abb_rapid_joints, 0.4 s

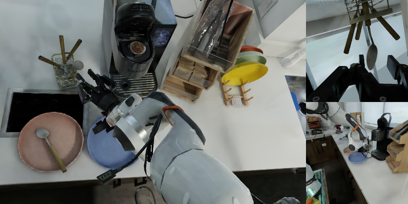R joints -2 17 13 -127 149 129 -151, 679 218 170, 82 57 -9, -53 80 28, 42. Camera 300 201 864, 36 -27 -89, -10 -96 25
MoveAbsJ [-2.1,16.9,13.5,-127.0,148.7,129.2,-150.8], vmax, fine, tool0;
g_MoveTo 42.4;

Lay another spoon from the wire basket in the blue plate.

MoveAbsJ [-2.5,16.4,13.8,-127.3,148.6,129.2,-150.7], vmax, fine, tool0;
g_MoveTo 42.2;
